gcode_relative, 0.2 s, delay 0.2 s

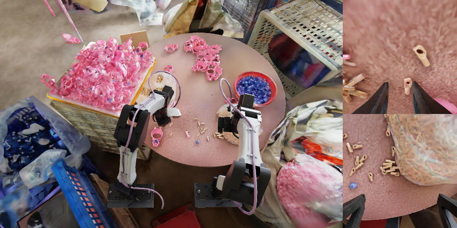R 261 -269 139, 25 -2 -97, -10 -100 -1, 89. L 354 58 17, -2 2 -100, -93 -37 1, 29. Camera -101 -11 975, 47 2 -88, -1 -100 -2

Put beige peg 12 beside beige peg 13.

T1 G91 G1 X0.0 Y0.0 Z0.0 A0.0 B0.0 C0.0 S89.3
T2 G91 G1 X-4.3 Y-1.5 Z-4.4 A0.0 B0.0 C0.0 S29.6
